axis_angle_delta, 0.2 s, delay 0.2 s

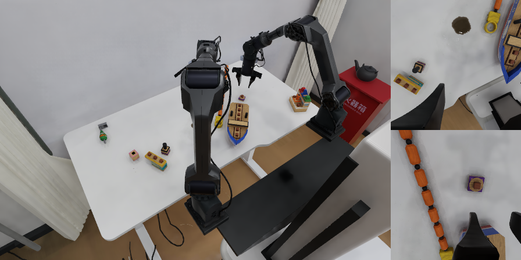R 409 -263 121, 1 0 -100, -83 -56 0, 44. L 303 71 291, 8 -6 -99, -49 -87 1, 115. Camera -257 508 932, 53 -37 -77, -57 -82 0

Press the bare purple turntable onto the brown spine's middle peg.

right position: 1.0 -0.9 -3.4; rotation: 0.10 0.00 -1.00 4.4; gripper: 4.3
left position: -0.7 3.0 1.1; rotation: 0.01 0.46 0.89 2.1; gripper: 11.5
